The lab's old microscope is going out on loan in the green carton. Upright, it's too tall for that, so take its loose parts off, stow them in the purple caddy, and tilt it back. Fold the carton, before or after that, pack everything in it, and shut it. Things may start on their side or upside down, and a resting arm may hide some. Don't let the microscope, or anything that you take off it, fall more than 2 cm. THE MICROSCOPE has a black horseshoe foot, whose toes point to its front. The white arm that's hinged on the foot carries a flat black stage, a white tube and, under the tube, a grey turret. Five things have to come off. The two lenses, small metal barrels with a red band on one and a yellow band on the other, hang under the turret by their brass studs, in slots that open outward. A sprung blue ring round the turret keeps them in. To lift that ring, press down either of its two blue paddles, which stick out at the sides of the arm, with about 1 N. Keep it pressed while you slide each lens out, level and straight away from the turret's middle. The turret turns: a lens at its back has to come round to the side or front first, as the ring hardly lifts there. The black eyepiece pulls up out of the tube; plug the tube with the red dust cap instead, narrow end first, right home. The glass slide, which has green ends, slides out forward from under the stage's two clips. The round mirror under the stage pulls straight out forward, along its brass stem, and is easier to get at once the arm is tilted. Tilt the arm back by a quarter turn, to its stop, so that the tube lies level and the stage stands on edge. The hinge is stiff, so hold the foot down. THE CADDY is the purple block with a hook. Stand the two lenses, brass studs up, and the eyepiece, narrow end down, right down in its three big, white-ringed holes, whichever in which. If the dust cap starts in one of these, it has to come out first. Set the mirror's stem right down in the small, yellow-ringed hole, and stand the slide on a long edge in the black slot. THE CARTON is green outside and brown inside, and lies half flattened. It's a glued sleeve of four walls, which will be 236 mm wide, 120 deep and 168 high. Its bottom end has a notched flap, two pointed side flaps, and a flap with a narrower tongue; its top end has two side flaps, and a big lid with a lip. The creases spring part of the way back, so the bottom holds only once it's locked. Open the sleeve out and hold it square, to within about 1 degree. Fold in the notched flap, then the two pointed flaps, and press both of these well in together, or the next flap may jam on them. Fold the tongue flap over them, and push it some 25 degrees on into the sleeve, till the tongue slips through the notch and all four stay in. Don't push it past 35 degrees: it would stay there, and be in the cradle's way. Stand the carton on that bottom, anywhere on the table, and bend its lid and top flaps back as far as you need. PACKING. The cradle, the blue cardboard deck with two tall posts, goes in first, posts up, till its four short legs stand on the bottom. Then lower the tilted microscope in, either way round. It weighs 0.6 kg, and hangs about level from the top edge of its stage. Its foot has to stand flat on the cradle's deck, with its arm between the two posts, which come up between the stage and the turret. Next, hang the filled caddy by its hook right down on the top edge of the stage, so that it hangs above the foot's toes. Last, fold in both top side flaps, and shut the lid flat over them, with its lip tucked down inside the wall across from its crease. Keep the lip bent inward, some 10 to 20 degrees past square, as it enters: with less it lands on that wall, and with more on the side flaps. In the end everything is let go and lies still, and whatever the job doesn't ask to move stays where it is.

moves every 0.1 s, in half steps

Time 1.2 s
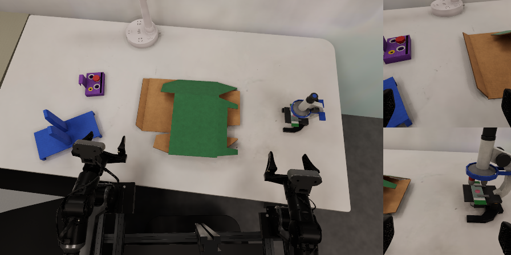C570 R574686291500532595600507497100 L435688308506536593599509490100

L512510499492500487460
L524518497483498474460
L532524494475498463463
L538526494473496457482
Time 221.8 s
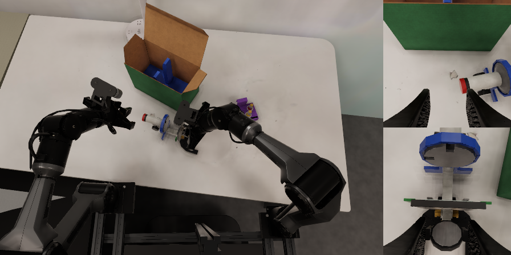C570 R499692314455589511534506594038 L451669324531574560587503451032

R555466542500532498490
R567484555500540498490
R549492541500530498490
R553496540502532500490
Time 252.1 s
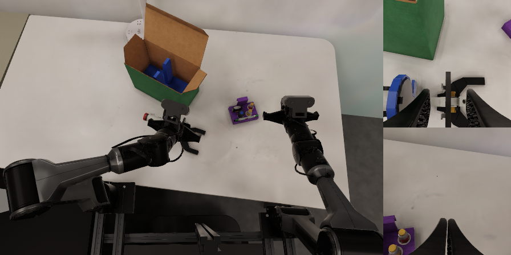C570 R575680335498548588600501502000 L495683317520576562595501467032

R510444483537498504500 L500502502
R504452483530498502500 L500502504
R500460484525498503500 L500502504
R498466486521496504500 L500502504
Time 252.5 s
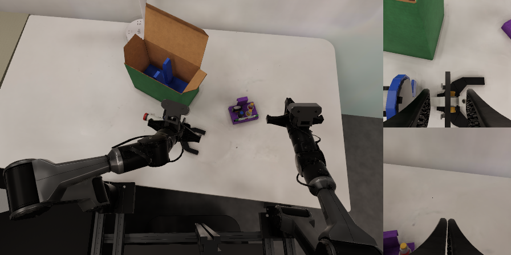C570 R576674332496534594600503503000 L495683317520576562595501467032

R499470488516496502500 L500502504
R499472488516496502500 L500502504
R499474488516498502500
R499474488516498502500
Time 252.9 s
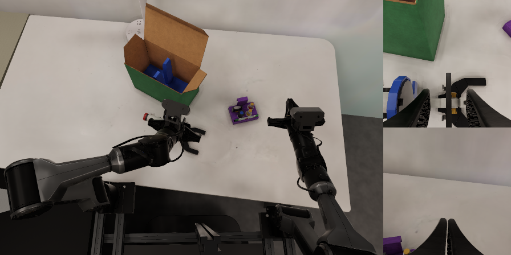C570 R575672331494528596600504505000 L495684317520575563594503467032

R499478492512498501500
R501482494508500499500
R502486498
R502488498
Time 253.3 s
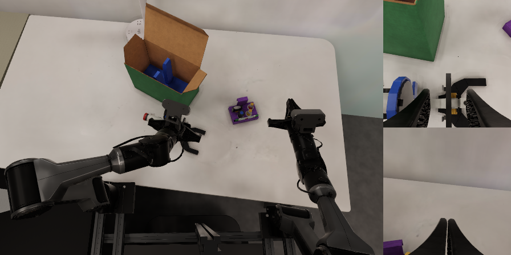C570 R575671330494525597600504505000 L495684317520575563594503467032

R502490498
R502490498
R502490498
R502490498
R502490498
R502492500
R502494500
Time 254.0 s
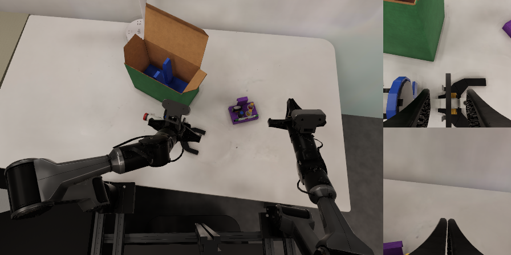C570 R575670330494524597600504505000 L495684317520575563594503467032

R502496500
R502496500
R500496500
R500496500
R500496500
R500496500
R500496500
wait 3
L500516502
L500528504
L500532504
L498534502
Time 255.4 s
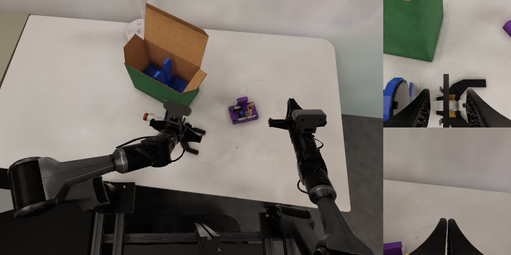C570 R575670330494523597600504505000 L496686318520575563594503467032

L496530502
L496528502
L496526500498500502500
L494522501
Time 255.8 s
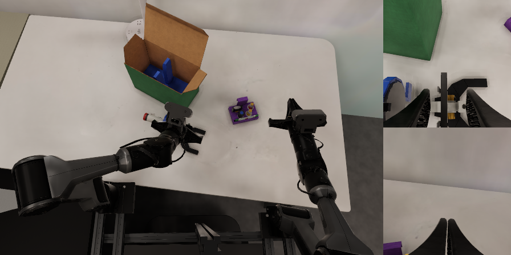C570 R575670330494523597600504505000 L496689318520575563594503467032

L494522501
L494524501
L492520501
L492514501
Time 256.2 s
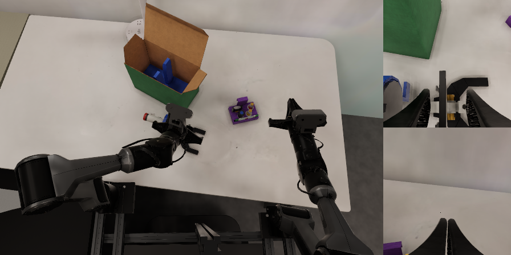C570 R575670330494523597600504505000 L496692318520575563594503466032

L492510501498500502468
L492510501498498502468
L492510501498500502483
L494508499498500502495
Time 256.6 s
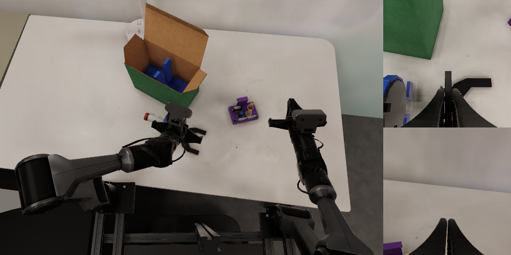C570 R575670330494523597600504505000 L496692319520575563594503467006

L494508499498500502494
L496508498498500502494
L496508498
L494508499
L494508499
L494508499
L494508499
L494508499
L496508498
L496508498
L496508498
L496508498
L496508496
L496508498
L498506498
L498506498
L496506498
L496506498
L498506498
L498506498
L498506498
L496506498
L496508498
L498506498
L498506498
L498506498
L498506498
L498484500502502500494
L500460504504502500494
L500438504
L503418506506502497494
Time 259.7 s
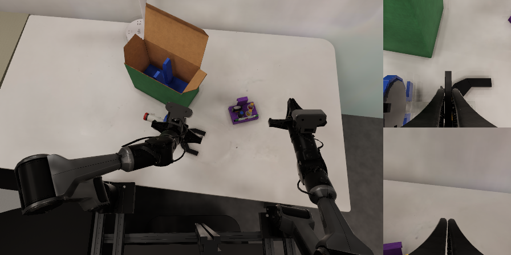C570 R575669330494523597600504505000 L495691318518577562594505466006

L503398508507500495494
L509380511509500491494
L513394511511500487494
L515418510510502485494
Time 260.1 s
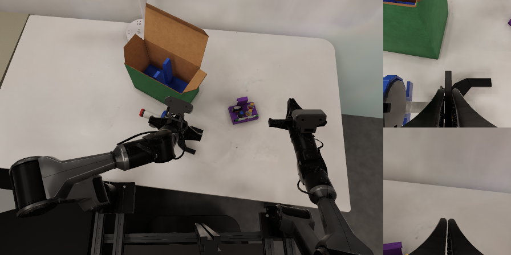C570 R575669330494523597600504505000 L495683318515578561594508466006

L511438511511500487494
L511446511509500487494
L511446511511500487494
L513446511511500487494
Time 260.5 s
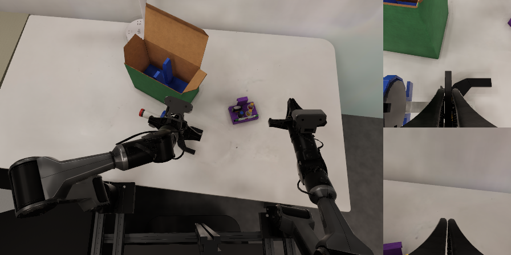C570 R575669330494523597600504505000 L494682318515578561594508466006

L513446511511500487494
L514444512511500487494
L514444512511500487494
L514444512510500485494
L514446512510500485494
L486420520512496484494
L459396525514490484494
L433378526516486486494
L420372526516486486494
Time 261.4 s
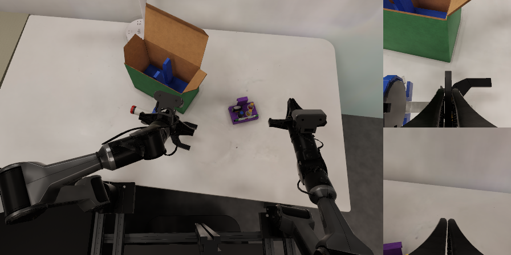C570 R575669330494523597600504505000 L487675320513577563596507472006

L423370529512496486494
L432366534508508485494
L451356542514522484494
L465348544520530484494
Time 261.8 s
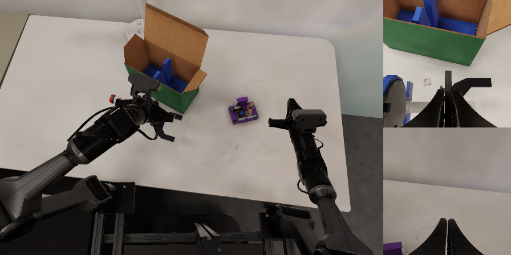C570 R575669330494523597600504505000 L474662325516578560595505469006

L482346554528532483494
L493344563534532484494
L513362573533526486494
L528380581529518487494
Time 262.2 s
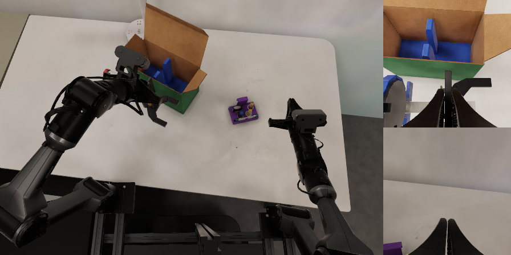C570 R575669330494523597600504505000 L471648334527575561590504456006

L533400571525512487494
L537416572521508487494
L539422576519506488494
L535422570521504487494
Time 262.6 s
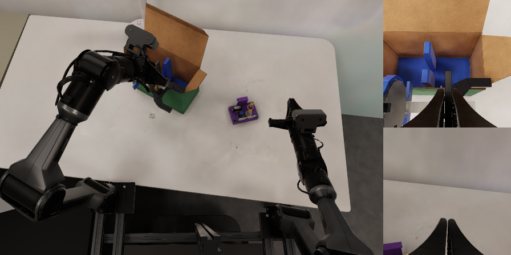C570 R575669330494523597600504505000 L477646346530576558587503451006

L535426574521502487494
L533426573521502487494
L530426569523502487494
L522424548523502487494
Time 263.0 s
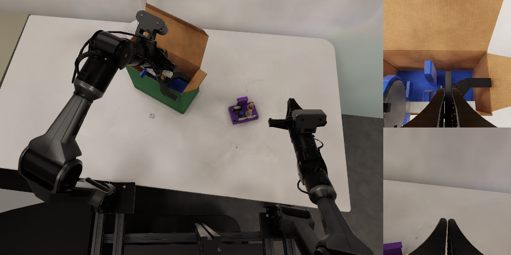C570 R575669330494523597600504505000 L481648356530577557587503450006

L519424538523502487494
L516424536523502487494
L516422536522500485494
L516422532522500485494
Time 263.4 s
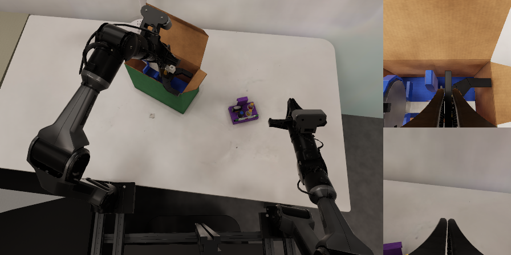C570 R575669330494523597600504505000 L483649361530577556586503449006

L513422527523500487494
L513422525523500487494
L511424523523500487494
L511424525523500487494
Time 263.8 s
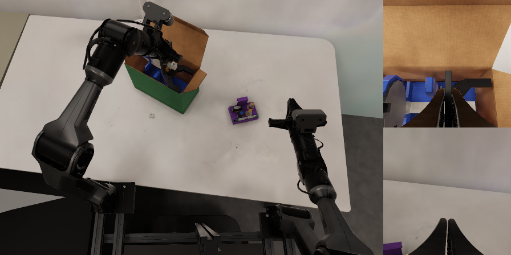C570 R575669330494523597600504505000 L484649364531576557586503449006

L511426525523500487494
L510426519521500487494
L508422513523500487494
L507414509525500487494
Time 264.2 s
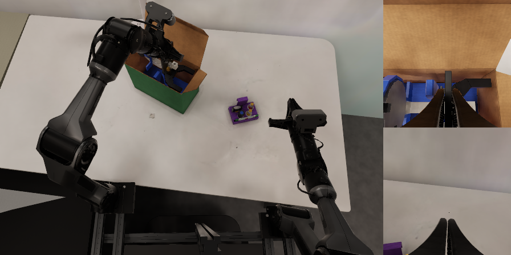C570 R575669330494523597600504505000 L485652366530578555586503449006

L507408507525500487494
L507408507524500485494
L505410507524500485494
L505412505525500487494
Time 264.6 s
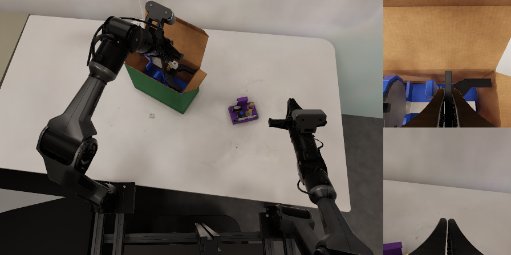C570 R575669330494523597600504505000 L485651366531577555586503449006

L505412505525500487494
L507412505525500487494
L507412505525500487494
L507412505525500487494
L505412505525500487494
L505412505525500487494
L505420505523500487494
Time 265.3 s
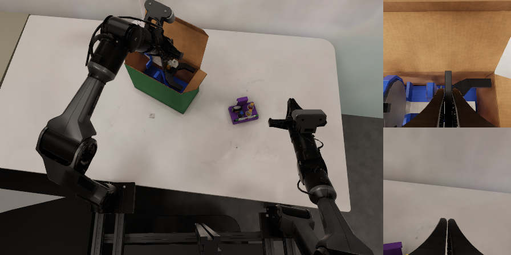C570 R575669330494523597600504505000 L485649367531576557586503449006

L505428505521500487494
L505430505519500490494
L505432505519500490494
L505432505519500490494
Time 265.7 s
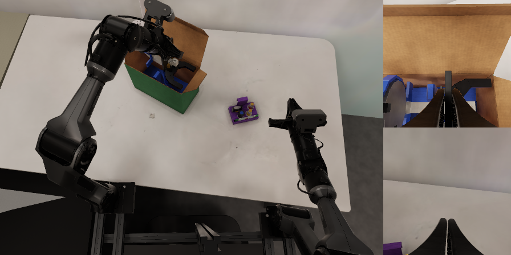C570 R575669330494523597600504505000 L485648367532576557586503449006

L504436504519500490494
L504438504519500490494
L504438504517500490494
L504438504517500490494
L504438504519500490494
L504438504519500490494
L504438504517500490494
L504438504517500490494
L504438504517500490494
L504438504517500490494
L504438504517500490494
L504438504517500490494
L504438504517500490494
L502446502515500492494
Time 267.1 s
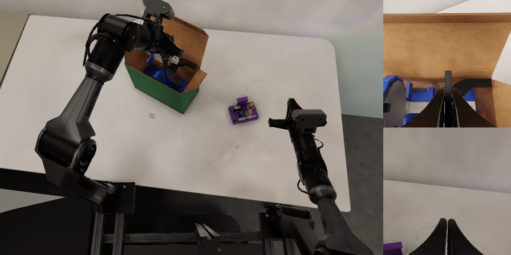C570 R575669330494523597600504505000 L485645367533573559586503449006

L502458502513500492494
L500476504509500495494
L500490504
L500496504
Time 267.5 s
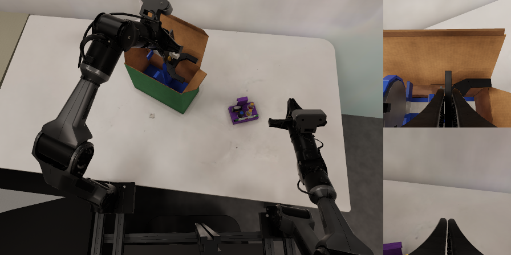C570 R575669330494523597600504505000 L485641367535570563586503449006

hold
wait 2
L498508500498498500494
L498518498494498503494
L496526498492498503494
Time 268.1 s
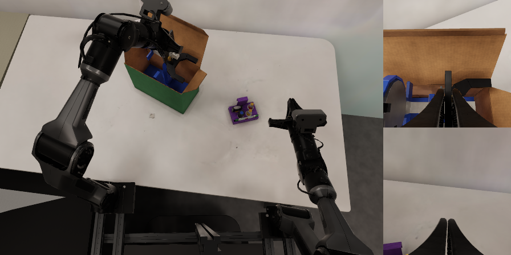C570 R575669330494523597600504505000 L485641367535570562586503449006

L494532497490498503494
L494542497489498505494
L494544497489498505494
L496548498490498503494
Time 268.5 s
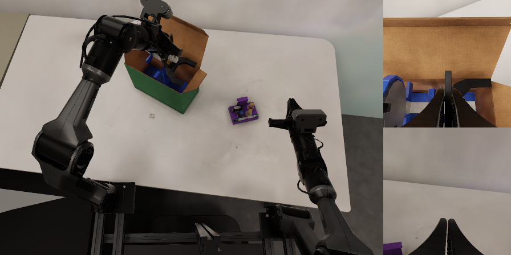C570 R575669330494523597600504505000 L484645367533573560586503449006

L496552500492498503494
L498554502
L500548502
L500546502
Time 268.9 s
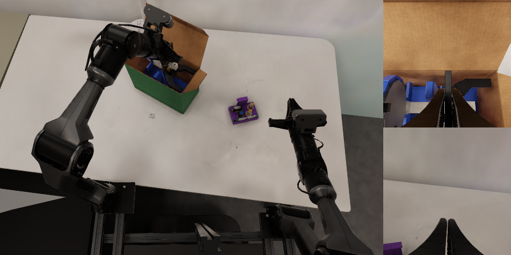C570 R575669330494523597600504505000 L484654366532575558586502449006

L500546502
L500548502
L500550502
L500550500
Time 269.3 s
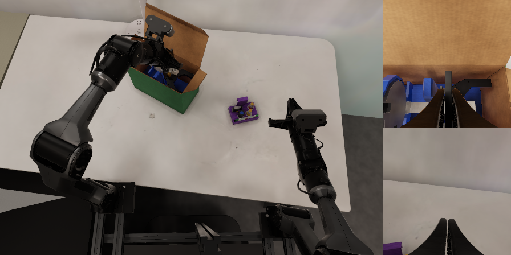C570 R575669330494523597600504505000 L484661367532575558586502449006

L502550500
L502548500
L502548500
L502548500
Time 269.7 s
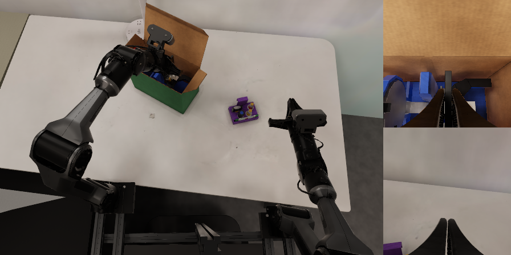C570 R575669330494523597600504505000 L484670367532575558586502450006

L504550500
L504552502
L504552502
L502542502
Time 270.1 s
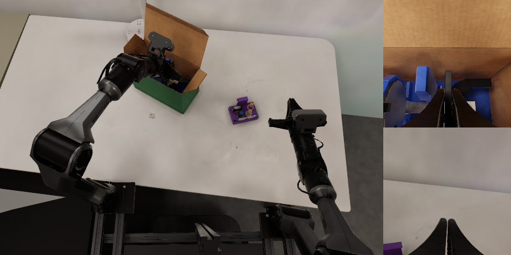C570 R575669330494523597600504505000 L483677367532574559587502450006

L502538500
L504536500
L504534500
L504534500
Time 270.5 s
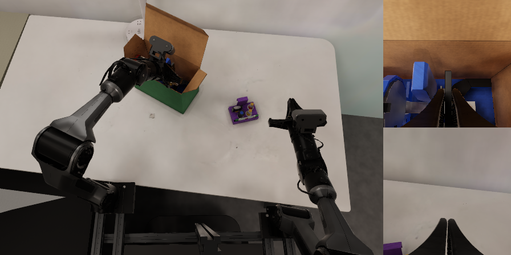C570 R575669330494523597600504505000 L483681367532574559587502450006

L504532498
L502532498
L504526498
L501526494
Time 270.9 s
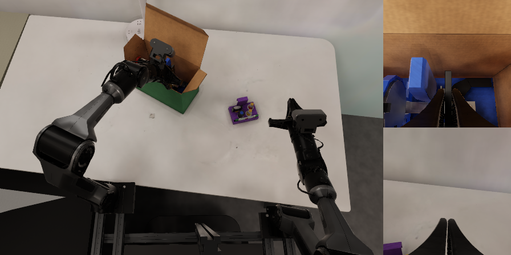C570 R575669330494523597600504505000 L483684367532574559587502450006

L499528492494502503494
L499526492494502503494
L499524492494502503494
L501524492494502503494
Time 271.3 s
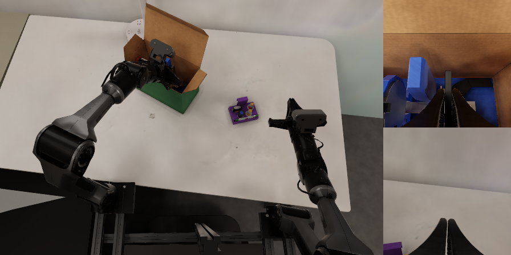C570 R575669330494523597600504505000 L484684367533573559586502449006

L501524492494502503494
L501524492494500503494
L499524492494500503494
L499524492494500503494
L499524492494500503494
L499524492494500503494
L499524492494500503494
L499524492494500503494
L499524492494500503494
L499522494494500503494
L499520494494500503494
L499520494
L499520494
L499520494
L499520494
L499520494
L499518494
L499518494
L501516494
L500516496
L500516496
L499516494
L499516494
L499516494496500502514
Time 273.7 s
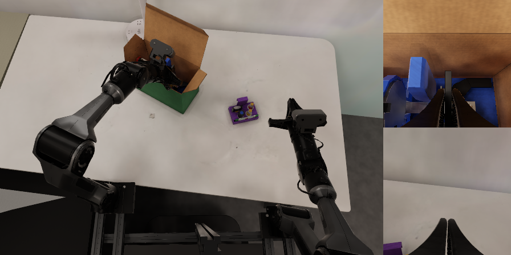C570 R575669330494523597600504505000 L484684367533573560586502450007

L499516494496500502511
L495482489494502503508
L485450480493502505500
L487422475495502505500
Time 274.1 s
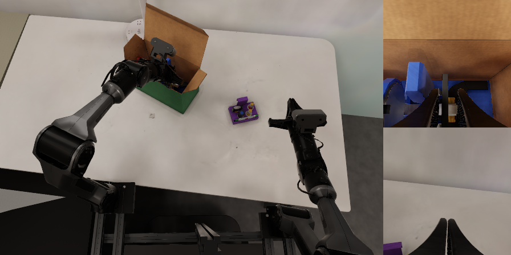C570 R575669330494523597600504505000 L485680367533573560586502450016

L491404473
L518422482498508500511
L545446487500514500511
L563464488500518500506
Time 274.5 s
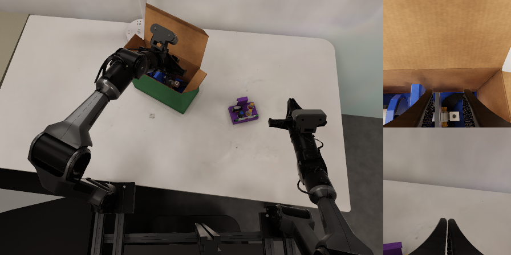C570 R575669330494523597600504505000 L488667367536570562585502448026

L547486488496514502500
L551494488496514500500
L559496487498516500500
L573492487500520498500
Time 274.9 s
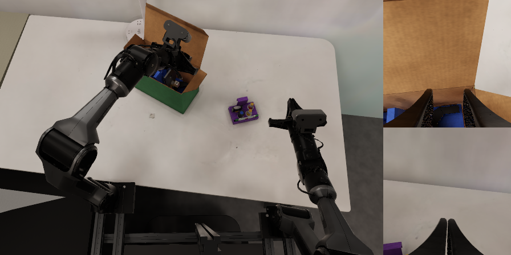C570 R575669330494523597600504505000 L499663366544567560580502440026

L557494489500516500500
L559490489502516498500
L565486488502516498500
L577482487504518496500
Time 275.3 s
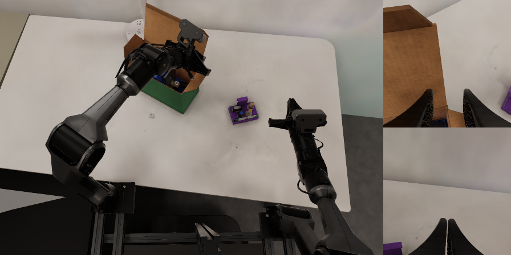C570 R575669330494523597600504505000 L511661366551564558574502433026

L559488487502514498500
L558490483502514498500
L564490480502516496500
L576486477504518496500
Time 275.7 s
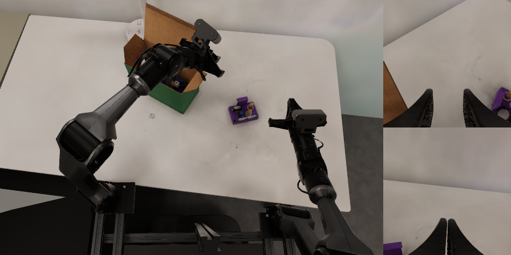C570 R575669330494523597600504505000 L522658364557560556569502428026

L558490479502516498500
L558502479500516500500
L564514476500518502500
L576522475500522504500
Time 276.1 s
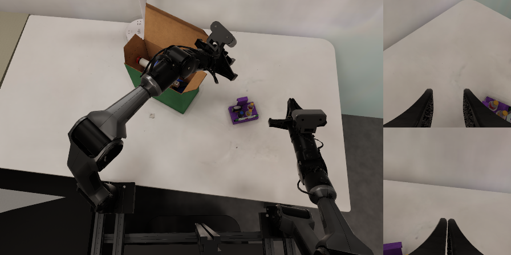C570 R575669330494523597600504505000 L533658361563557552562502422026

L554518478498518504500
L540536483495518511500
L535556486492518517500
L537574486490520521500
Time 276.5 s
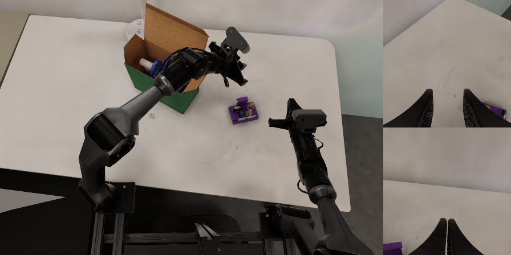C570 R575669330494523597600504505000 L542664360566559547555505416026

L524564483490516519500
L518570478488516520500
L516572478488518520500
L518582478488520522500
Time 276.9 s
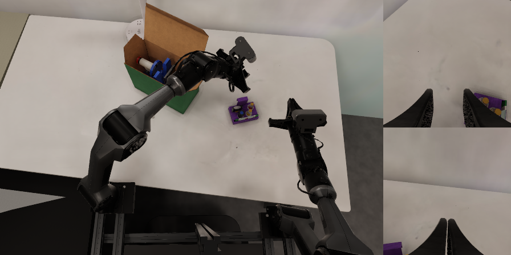C570 R575669330494523597600504505000 L547675359564566539548506412026

L512566478488518520500
L509570475488518520500
L511574473486520520500
L513578470486522522500
